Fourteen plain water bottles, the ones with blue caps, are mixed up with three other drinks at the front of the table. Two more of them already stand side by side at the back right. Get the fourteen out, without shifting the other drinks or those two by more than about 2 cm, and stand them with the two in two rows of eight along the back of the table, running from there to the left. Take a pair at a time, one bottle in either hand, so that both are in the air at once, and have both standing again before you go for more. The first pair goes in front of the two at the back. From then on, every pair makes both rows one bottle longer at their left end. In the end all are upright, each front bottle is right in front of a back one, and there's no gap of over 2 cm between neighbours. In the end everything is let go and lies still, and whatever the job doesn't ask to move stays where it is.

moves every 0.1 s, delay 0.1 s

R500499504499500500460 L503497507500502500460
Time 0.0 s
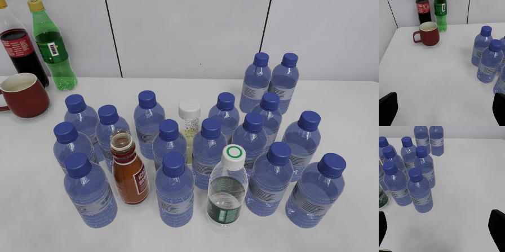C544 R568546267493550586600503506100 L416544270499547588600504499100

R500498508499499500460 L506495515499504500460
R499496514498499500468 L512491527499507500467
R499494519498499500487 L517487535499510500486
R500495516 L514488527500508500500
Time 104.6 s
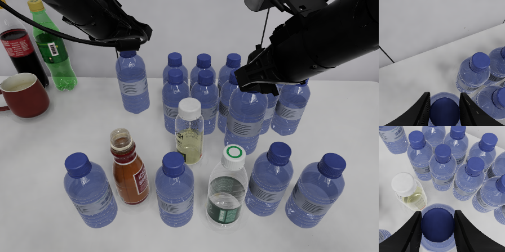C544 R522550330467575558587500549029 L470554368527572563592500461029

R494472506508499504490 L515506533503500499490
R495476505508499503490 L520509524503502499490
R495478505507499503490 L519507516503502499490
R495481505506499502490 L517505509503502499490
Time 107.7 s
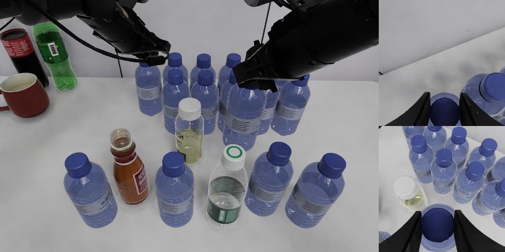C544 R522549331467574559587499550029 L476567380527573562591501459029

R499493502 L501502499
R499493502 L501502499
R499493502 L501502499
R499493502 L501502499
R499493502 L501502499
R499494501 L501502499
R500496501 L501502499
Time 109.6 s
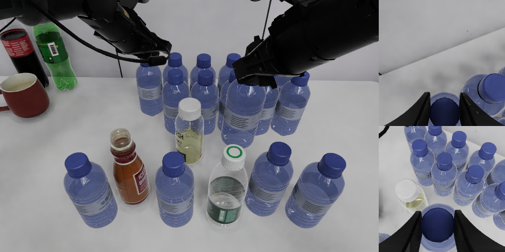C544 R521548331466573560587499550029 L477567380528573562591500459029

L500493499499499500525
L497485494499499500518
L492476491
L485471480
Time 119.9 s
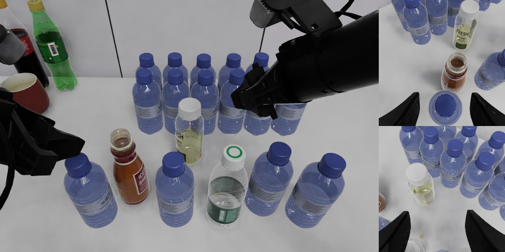C544 R523551322463571560585499553053 L460554304538573556583500444052

R527507477497504499500 L499501496
R533507472497505499500 L499501495
R523508479496504499500 L500501496
R523511478496504498500 L500502497
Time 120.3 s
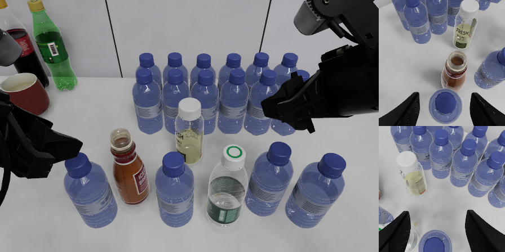C544 R532549316466569563587499549053 L459554304538573556583500444052

R527512474495506498500 L500502497
R531513471495507498500 L499502496
R533516471494508498500 L499502496499501501500
R533518473494508498500 L499503496
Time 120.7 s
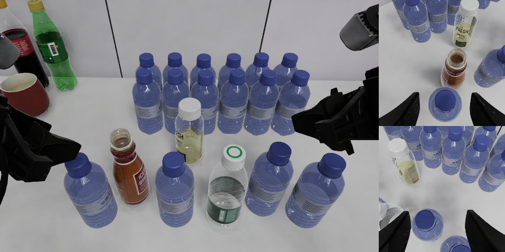C544 R540550308470569565590499543053 L459555303538574556583500444052

R525516479495506498500 L500503497
R519521484495506499500 L500503498
R515524488495505499500 L500504498
R512523491495504499500 L501504498
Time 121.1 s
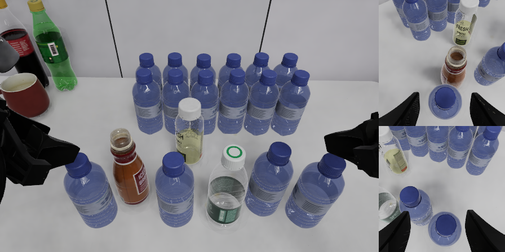C544 R549553302475571566593499536053 L459555302538574555583500444052

R506521496496503499500 L501503499
R502519500496501499500 L502502500
R500518501496501500500 L502501501
R500516500496501499500 L503500501
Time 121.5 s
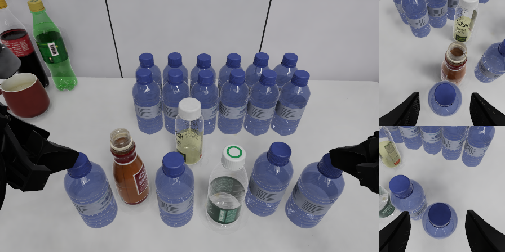C544 R551557301477571567594499533053 L458557302537575554583500444052

R499512500496500500500 L503501502
R498510499496500500500 L503502502
R499507500497500499500 L503503502
R498505500498500500500 L503503503
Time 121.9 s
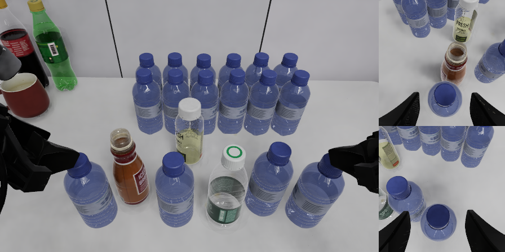C544 R551558302477570568594499533053 L458557302538575555583500444052

R498503501 L503503503
R498502501499500500500 L503504503
R498502501 L503504503
R498503501 L503504502
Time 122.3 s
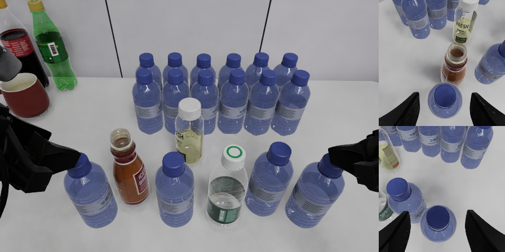C544 R551557302477570568594499533053 L458557302538574555582500443052

R498504500 L503504502
R498505500 L502503502
R498505500 L503503502
R498505500 L503503502
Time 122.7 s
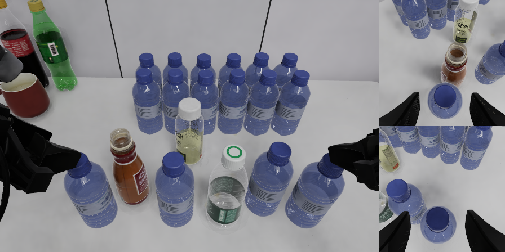C544 R551557303477569569595499532053 L459557302538574555582500443052

R499505500 L502503502
R499505499497500499500 L502503502
R498505499497499499500 L502503502
R498505499497499500500 L502503502
R498505499497500499500 L503503502
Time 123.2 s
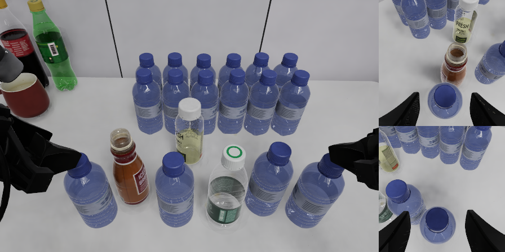C544 R551557303477569569595499532053 L459557302538574555582500443052

R498505499497500499500 L502502501
R498505500497500500500 L502502501
R498505500497499500500 L502502501
R498505499497499499500 L502502501
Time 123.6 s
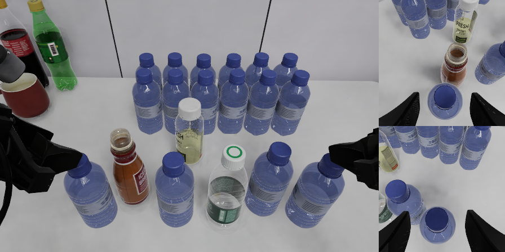C544 R551557303478569569595499532053 L459558302538574555582500443052

R498505499497500500500 L502502501
R498505499497500500500 L502502501
R499505500497500499500 L502502501
R498505500497500499500 L502502501
R498505499497500499500 L502502501
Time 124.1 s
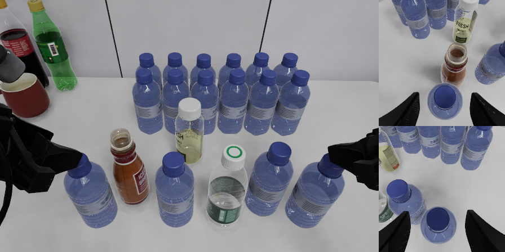C544 R551557303477569569595499532053 L459558302538574555582500443052

R499505500 L502502501
R498505499497499499500
R498505499497499500500
R498505499497499500500
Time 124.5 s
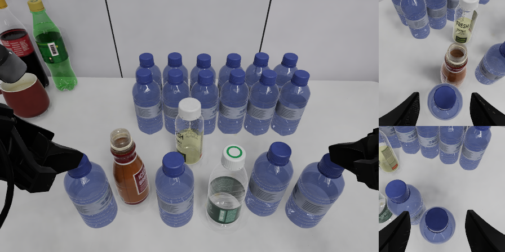C544 R551557303478569569595499532053 L459558303538574555582500443052

R498505499497499500500
R498505500497500500500
R499505500497500499500
R499505499497500499500
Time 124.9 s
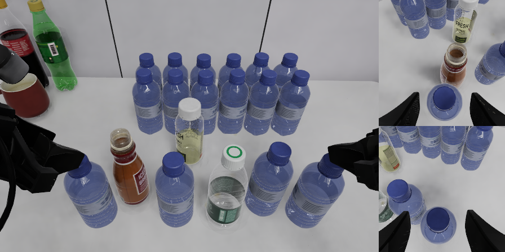C544 R551557303477569569594499533053 L459558303538574555582500443052

R498505499497500500500
R498505499497500500500
R498505500497500499500
R497514501496500499500 L500502501
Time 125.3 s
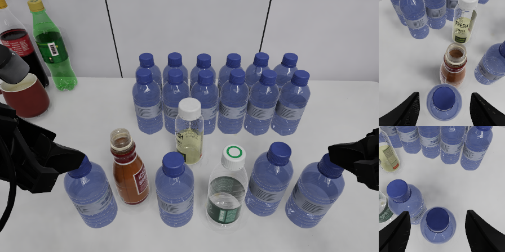C544 R551557303477569569595499533053 L459558303538574555582500443052

R497523503495500499500 L501505502
R496533504494499498500 L502508503
R496539503493499498500 L502509504
R497532501494499498500 L501507503
